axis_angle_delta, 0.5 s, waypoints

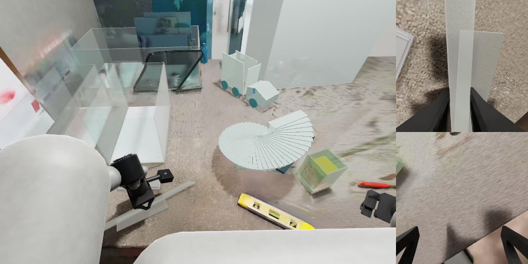R 270 -439 98, 35 -23 -91, -54 -84 0, 89. L 350 240 20, -9 -6 -99, -87 -49 10, 22. Base. Camera 65 58 650, 70 1 -71, -1 -100 -2

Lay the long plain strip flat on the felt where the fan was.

right position: 0.0 0.0 0.0
left position: -3.3 -2.4 1.8; rotation: 0.08 -0.14 -0.99 9.0; gripper: 0.6
base: 0.0 0.0 0.0
